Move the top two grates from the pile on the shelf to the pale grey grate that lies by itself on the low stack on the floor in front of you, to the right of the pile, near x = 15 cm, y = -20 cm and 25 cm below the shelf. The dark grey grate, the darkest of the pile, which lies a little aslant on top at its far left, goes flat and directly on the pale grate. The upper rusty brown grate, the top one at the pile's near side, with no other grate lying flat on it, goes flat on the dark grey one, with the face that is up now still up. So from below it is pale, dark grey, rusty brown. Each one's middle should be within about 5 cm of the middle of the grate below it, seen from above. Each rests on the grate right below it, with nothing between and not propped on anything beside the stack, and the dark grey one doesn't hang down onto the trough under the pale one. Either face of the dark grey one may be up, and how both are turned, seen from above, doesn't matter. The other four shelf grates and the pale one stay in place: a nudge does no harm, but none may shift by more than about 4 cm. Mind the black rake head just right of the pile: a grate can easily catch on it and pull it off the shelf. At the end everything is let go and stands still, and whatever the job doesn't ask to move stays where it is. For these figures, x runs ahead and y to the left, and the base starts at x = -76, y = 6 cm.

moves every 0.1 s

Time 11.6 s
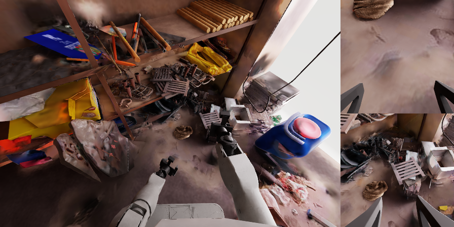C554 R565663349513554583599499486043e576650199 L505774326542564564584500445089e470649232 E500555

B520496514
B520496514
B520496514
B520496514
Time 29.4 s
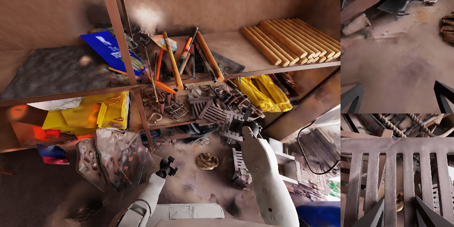C555 R595668351522579557593500463036e587647214 L503772329543564564583500445089e467646235 E500555

R532506479498500497490
R528504478499497500490
R530504474500496501490e547486470
R530504479e542487477
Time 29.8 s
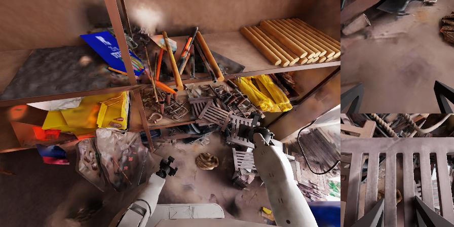C555 R601669345518580557594502467036e597645207 L503772329543564564583500445089e467646235 E500555

R535507480499499497490
R534507481
R535510476500497500490
R530509480e546476479
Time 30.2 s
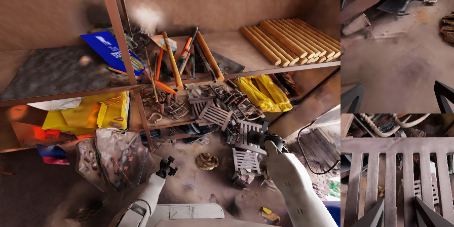C555 R612671338518580558595501469036e609639200 L503772329543564564583500445089e467646235 E500555

R529514482499498498490e551471483
R531516485500497499490
R539520482500497498490
R535517484498500496490e535474489
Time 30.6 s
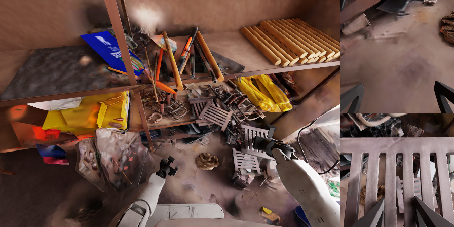C555 R621678332516580558596500473036e626629193 L503772329543564564583500445089e467646235 E500555

R529521487498499498490e534475494
R525523493500497499490
R532526494501498498490
R530520492
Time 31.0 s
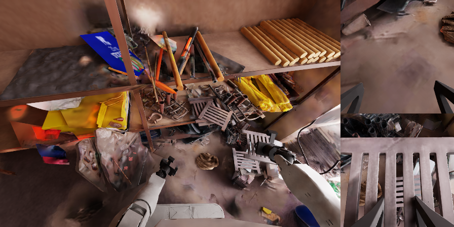C555 R628688329514580558597500477036e634623192 L503772329543564564583500445089e467646235 E500555

R525523493499500499490
R521526499501498500490e510493504
R523532500501498500490e509495507
R525520500
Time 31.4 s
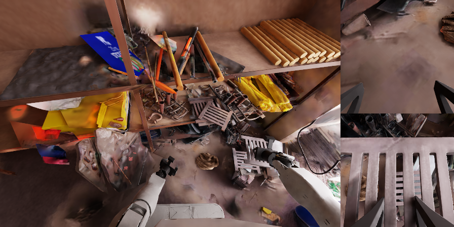C555 R631700326510581557598501481036e636621193 L503772329543564564583500445089e467646235 E500555

R526517503501501497490
R522521507502499498490
R522529506502498500490
R522519502
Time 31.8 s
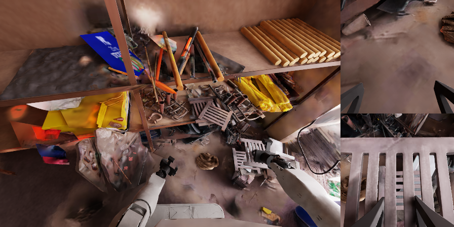C555 R634711327508581558599501485036e636622197 L503772329543564564583500445089e467646235 E500555

R523520501500501498490
R521524504501500498490
R520531506502499499490
R518520503
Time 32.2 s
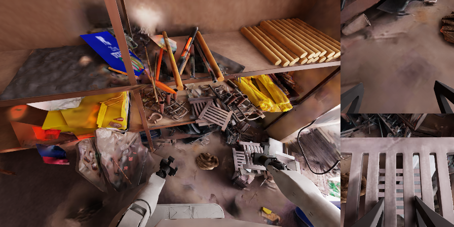C555 R637720327508581559599499488036e635624200 L503772329543564564583500445089e467646235 E500555

R518520502
R517525503
R518532505e484515516
R515521502e487512510
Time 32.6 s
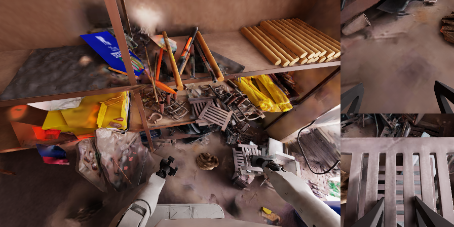C555 R639733327508581558599498488036e630628205 L503772329543564564583500445089e467646235 E500555

R512521501501503501490
R511521502
R515521503
R514517502
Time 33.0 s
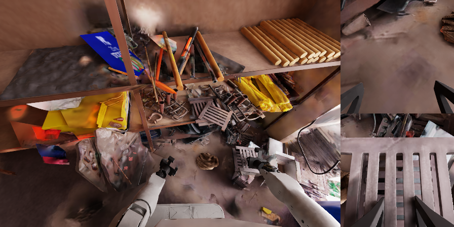C555 R639742327508581558599500488036e625632209 L503772329543564564583500445089e467646235 E500555

R513511502
R513509502
R513507502
R513507501
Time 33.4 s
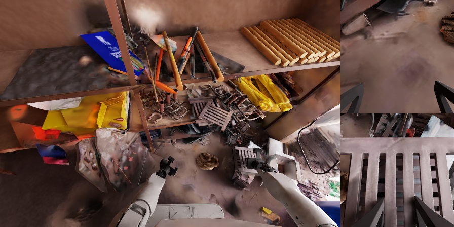C555 R639746328508581559599500488036e623634212 L503772329543564564583500445089e467646235 E500555

R513506500
R512506499
R512505499
R512505499
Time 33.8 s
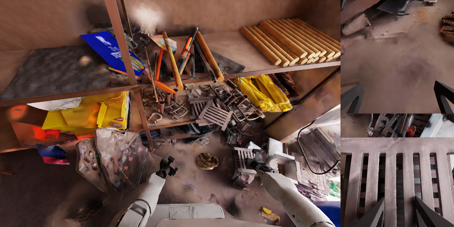C555 R639749328508581559599500487036e621635214 L503772329543564564583500445089e467646235 E500555

R513502500
R512500500
R513498500
R513498500
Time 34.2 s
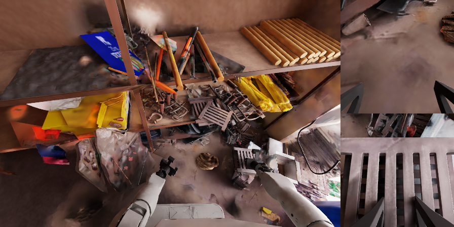C555 R639750328508581559599500487036e620635215 L503772329543564564583500445089e467646235 E500555

R513498499
R513498498
R511499498
R508500498
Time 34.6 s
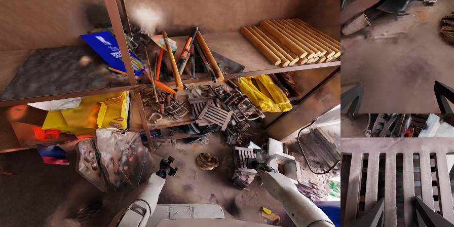C555 R641749329508580560599499487036e621635215 L503772329543564564583500445089e467646235 E500555

R505501497
R502502497
R500502498
hold
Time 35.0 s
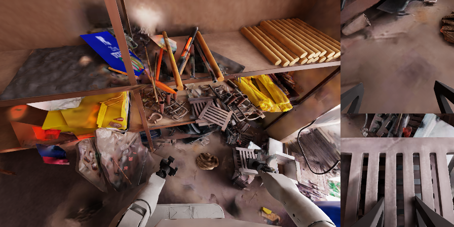C555 R642749328509580559599499486036e621635215 L503772329543564564583500445089e467646235 E500555

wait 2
R499505500
R500509501
R499511501
R496510503
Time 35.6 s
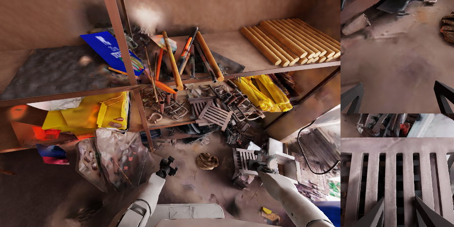C555 R644752327510580559599499485036e620635217 L503772329543564564583500445089e467646235 E500555

R495507505
R495505506
R497503505
R498503504
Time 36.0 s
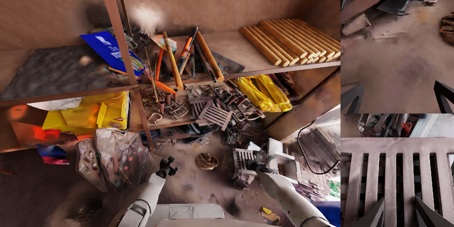C555 R643754327509580559599500485036e618636218 L503772329543564564583500445089e467646235 E500555

R498502503
R498502502
R497502502
R497502503
R497502502500500499514
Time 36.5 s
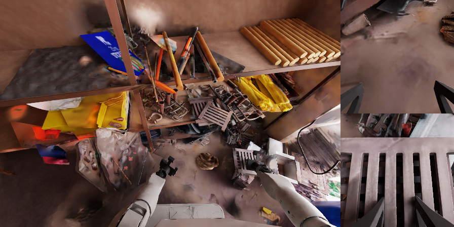C555 R643754328509580560599500486036e618636219 L503772329543564564583500445089e467646235 E500555

R497502502500500499505
R497502502
R495509493496499501500
R496514485495499501500
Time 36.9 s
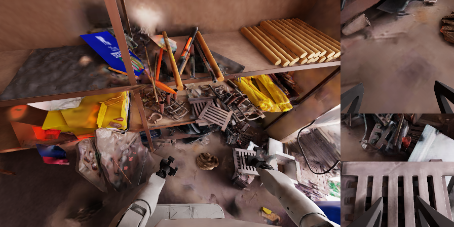C555 R643750333509577563599499486041e618636220 L503772329543564564583500445089e467646235 E500555

R497513483496500500500
R499501490
R498490495
R497480500
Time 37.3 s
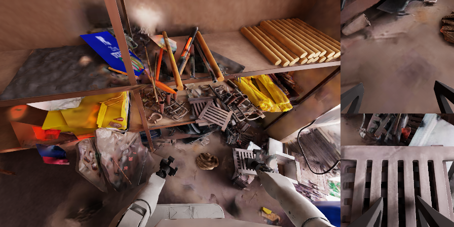C555 R642750329510579560599498486041e619635217 L503772329543564564583500445089e467646235 E500555

R498475501
R498477498
R495480495
R495490495
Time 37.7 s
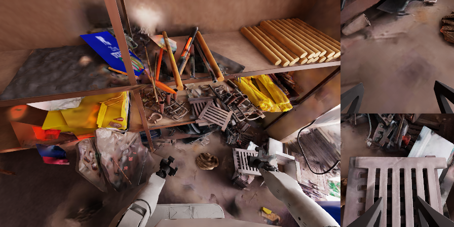C555 R641742330510579561599498486041e624633211 L503772329543564564583500445089e467646235 E500555

R496498497
hold
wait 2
R496493501500498501500
R492484502500495501500
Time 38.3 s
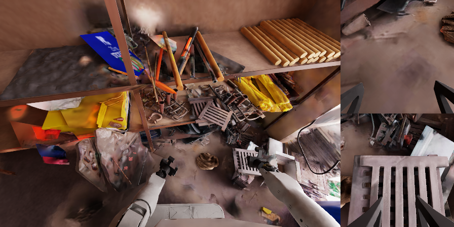C555 R640740329509579560599499486041e624632210 L503772329543564564583500445089e467646235 E500555

R487470503500492500500
R485461503499490499500
R482453504500488499500
R481450505500486499500
